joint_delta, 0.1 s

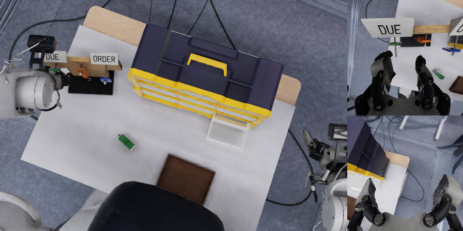R joints -96 -46 102 -118 -42 -4 49, 459 -337 321, 80 23 -56, 28 -96 0, 120. L joints -42 -29 82 -115 -50 30 3, 359 409 215, 37 12 -92, 30 -95 0, 44. Camera 204 -8 1376, 14 5 -99, 36 -93 0

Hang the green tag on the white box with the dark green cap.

L512505506517508484502501
